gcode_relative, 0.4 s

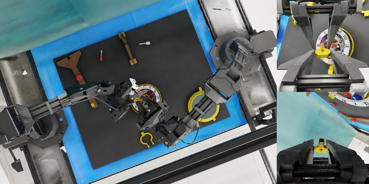R -60 12 166, 92 20 -33, -35 79 -51, 22. L -43 35 186, -40 -59 -70, -34 81 -48, 29. Camera -108 43 1361, 7 -2 -100, -35 -94 0

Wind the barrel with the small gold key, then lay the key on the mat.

T1 G91 G1 X-21.9 Y-2.6 Z10.1 A0.6 B0.1 C-0.2 S21.6
T2 G91 G1 X-0.9 Y0.7 Z-1.3 A0.3 B0.1 C-0.2 S0.0
